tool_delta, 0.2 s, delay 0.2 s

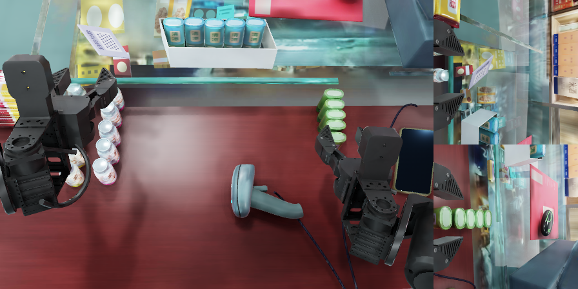R 258 753 322, 4 58 81, 100 0 -5, 55. L -203 636 372, -1 57 82, 100 0 2, 56. Camera 868, 2 93 37, 100 -2 0

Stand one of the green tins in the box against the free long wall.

R500500500500500500501 L496491497500499500501
